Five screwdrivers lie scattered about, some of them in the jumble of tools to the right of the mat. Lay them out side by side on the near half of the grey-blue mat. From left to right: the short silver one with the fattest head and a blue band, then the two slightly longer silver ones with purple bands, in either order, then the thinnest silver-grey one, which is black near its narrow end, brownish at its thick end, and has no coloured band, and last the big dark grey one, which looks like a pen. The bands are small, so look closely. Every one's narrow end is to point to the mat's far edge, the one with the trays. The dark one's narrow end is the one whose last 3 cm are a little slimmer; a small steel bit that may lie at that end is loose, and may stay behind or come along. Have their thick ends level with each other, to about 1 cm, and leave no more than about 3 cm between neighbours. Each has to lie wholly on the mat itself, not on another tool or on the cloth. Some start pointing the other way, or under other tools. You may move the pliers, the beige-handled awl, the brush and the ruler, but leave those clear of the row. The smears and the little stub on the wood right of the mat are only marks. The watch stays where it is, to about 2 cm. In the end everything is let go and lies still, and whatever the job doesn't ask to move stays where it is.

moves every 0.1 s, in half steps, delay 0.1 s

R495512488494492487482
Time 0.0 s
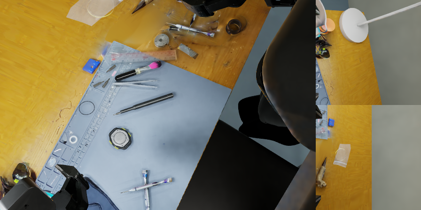C572 R515684370426557536545501590108e621677320 L451687276440560553568502574107e535678197

R491524478486486472482
R479522476487484471470
R484540474487482461480e458470680
R485550462484476452472e449456688
R484556455483472445481e441438698
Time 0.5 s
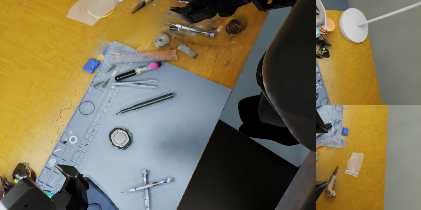C572 R512690363434571524536502593072e613676336 L451687276440560553568502574107e535678197

R487562455485472441472e431424693
R492570459486474437481e417416671
R495572464493476439476e405424631
R488560468498478453485
R478548461498480462486
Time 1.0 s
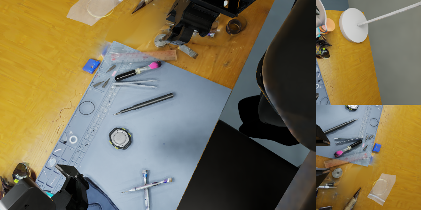C572 R508704351465594505518501598034e596664368 L451687276440560553568502574107e535678197

R477546459496480463493e396462531
R477544459498480464500e392454527
R478544466502482463500
R478544463503480476500
R477544462502480487500
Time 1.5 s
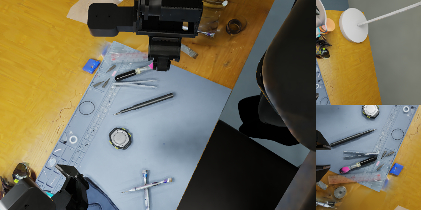C572 R504716341496600499501501600024e572656372 L451687276440560553568502574107e535678197

R482544462502482496500e450490486
R484538464501482499500e461484492
R489520485503488500500
R491518484500490500500
R492520485501488499500
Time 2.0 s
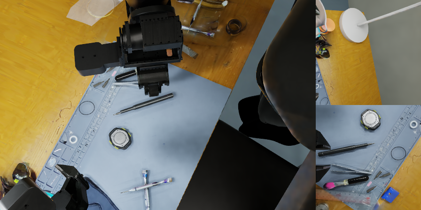C572 R500725333500600500487500599024e560654368 L451687276440560553568502574107e535678197

R491518481500488500500e473482500
R496512490500494500500e482472513
R496506501503492500500
R496508496501490499500
R495510491500490500500
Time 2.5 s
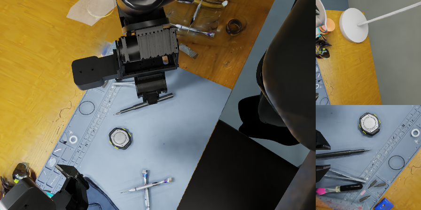C572 R498728330500600500479500598024e556651368 L451687276440560553568502574107e535678197

R496510493500492500500e483480505
R496510493500490500500e480472507
R494508500504484502500
R495504497503488500500
R499500496
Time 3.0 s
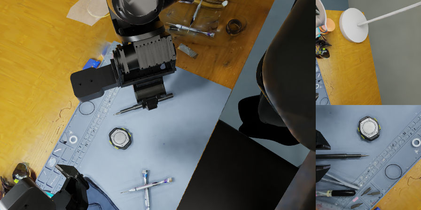C572 R497731328500600500470500595024e552648368 L451687276440560553568502574107e535678197

Re495486507
Re497488508
hold
hold
hold
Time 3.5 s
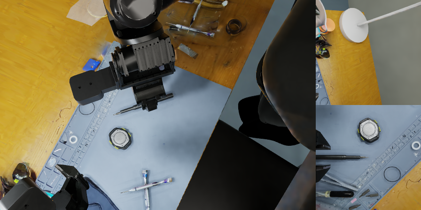C572 R497731328500600500468500595024e551647368 L451687276440560553568502574107e535678197

hold
hold
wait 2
R501506499
R503512500
R503512500
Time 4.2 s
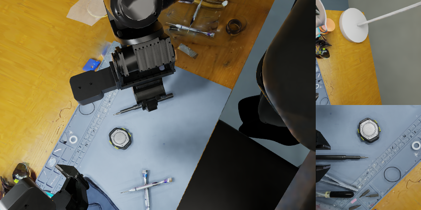C572 R497731328500600500468500595024e551647368 L451687276440560553568502574107e535678197

R503512500e495486507
R501514501e494482508
R501510507501498501500
R501512504
R501514501
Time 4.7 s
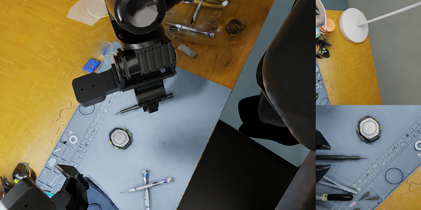C572 R497734328500600499468500595024e550645369 L451687276440560553568502574107e535678197

R503512500
R503512500e493490501
R500514500e490490501
R500512503
R499512501
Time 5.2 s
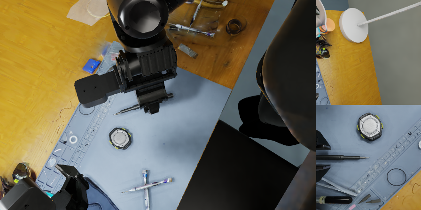C572 R498737328500600499468501595024e550645369 L451687276440560553568502574107e535678197

R500512500
R501512499
R501510499
R500508500
R500506500
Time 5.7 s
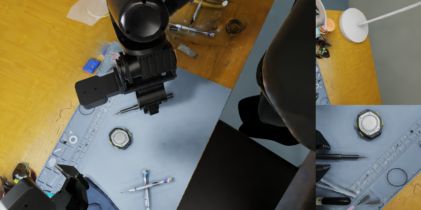C572 R497739328500600499468500595024e550645368 L451687276440560553568502574107e535678197

R501506499
R500508497
R501508499e493496498
R501508499e493494498
R499506501
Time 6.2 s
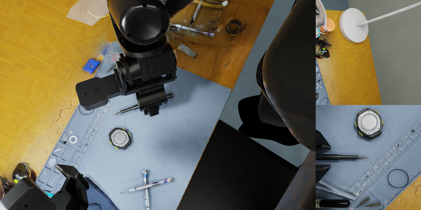C572 R498741328500600499468501595024e549645368 L451687276440560553568502574107e535678197

R499504499
R500500500
hold
hold
hold
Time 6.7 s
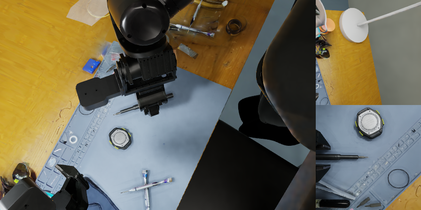C572 R498741328500600499468500595024e549644368 L451687276440560553568502574107e535678197

hold
R500498500
R499496501
R499496501501500499476
R499498501501500499476
R497498500500500500486
R499500501500500500491
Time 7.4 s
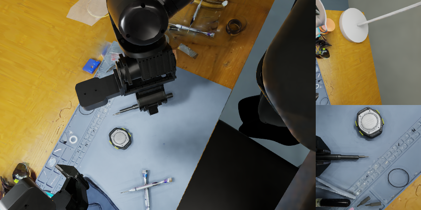C572 R498740328500600500468500595010e549644368 L451687276440560553568502574107e535678197

R499500501500500500491
R499498501500500500491
R500486500
R500472500
R497460500
R494456500
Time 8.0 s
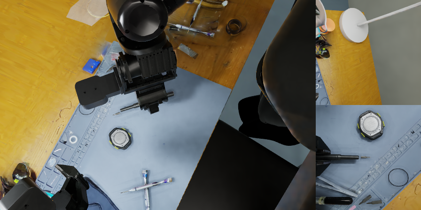C572 R498737328501600500468500595010e549643369 L451687276440560553568502574107e535678197

R496472501
R497490500
hold
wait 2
R510498493500508500491
R520498490500514500491
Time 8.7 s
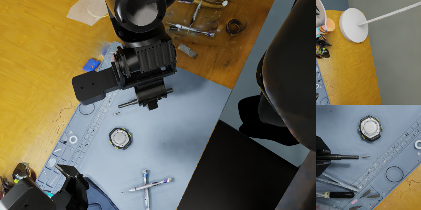C572 R498732328500600500469500595010e550642371 L451687276440560553568502574107e535678197

R528502486497526500491
R528502486497534500491
R529504487499538499491
R529502485499538499491
R529502482499536499491
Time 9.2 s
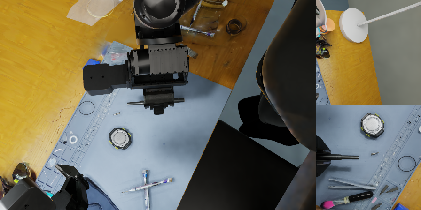C572 R503732326500600500495500600010e558646374 L451687276440560553568502574107e535678197

R528502483497536500491
R529504485497538500491
R531504486499538499491
R531506483499536499491
R529508482497536500491
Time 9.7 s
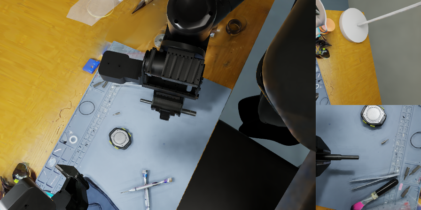C572 R510733323500600500529500596010e569651375 L451687276440560553568502574107e535678197

R525516486500524500491
R520520490500512500491
R510514493500506500491e498494504
R507514496e490488507
R501514501
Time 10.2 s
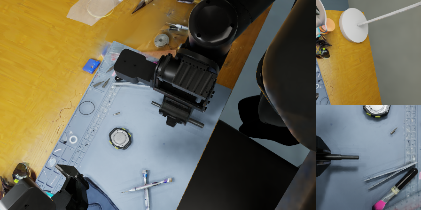C572 R514736320500600500544500590010e574654374 L451687276440560553568502574107e535678197

R500516500
R499516501
R500514500
R504516499
R503510497
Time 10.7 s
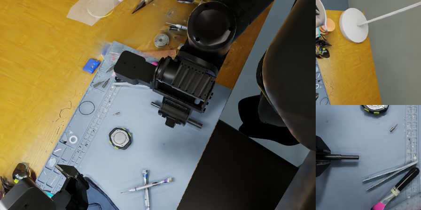C572 R514739321499600500544500590010e573654375 L451687276440560553568502574107e535678197

R503506497e491494502
Re493492504
hold
hold
hold
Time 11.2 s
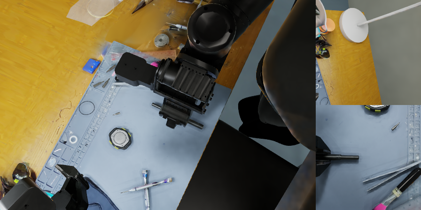C572 R514740320500600500544500590010e572653375 L451687276440560553568502574107e535678197

hold
R501500499499500499514
R501500499499500499509
R499500501500500500507
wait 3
R500484500
R500466500
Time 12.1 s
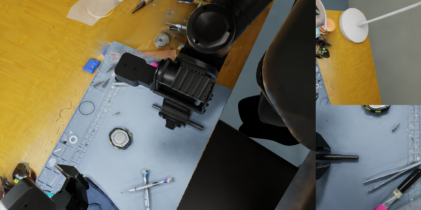C572 R514740320500600500544500590018e572653375 L451687276440560553568502574107e535678197

R499460514499494501500
R500462530500490503500
R503474545501478501500
R504486550500468500500e494456527
R504494558503466500500
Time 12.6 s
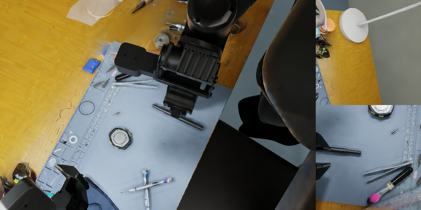C572 R516732325500600499532501595018e573647379 L451687276440560553568502574107e535678197

R505498560503464500500
R507498558501464501500
R507498561501464501500
R507498558503464500500
R505498557503464500500
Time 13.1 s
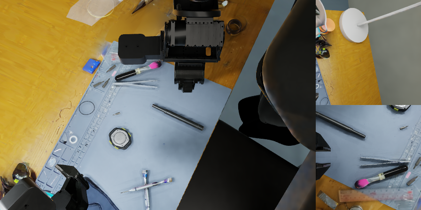C572 R518732338500600499498501600018e572638384 L451687276440560553568502574107e535678197

R507498556503464500500
R507498558503466500500
R507498556500464500500
R508498554500464500500
R508496554501464501500
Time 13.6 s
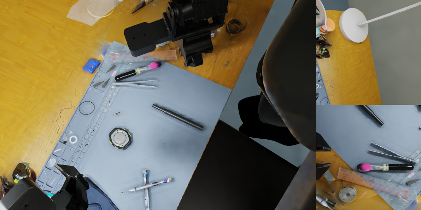C572 R519732352500600499465501594018e572632387 L451687276440560553568502574107e535678197

R510498553503464500500
R510498553503462500500
R511498552500462500500
R513498553500464500500
R511498554503464500500
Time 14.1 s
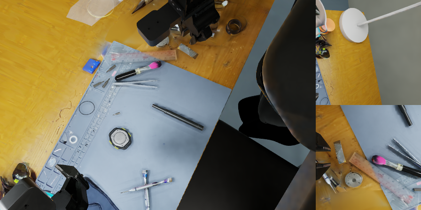C572 R521732365500600499436501577018e575624390 L451687276440560553568502574107e535678197

R508498533503478500500
R508498527500482500500e518490505
R506500527499476501500e521490505
R510502532500478500500
R507500526501480499500
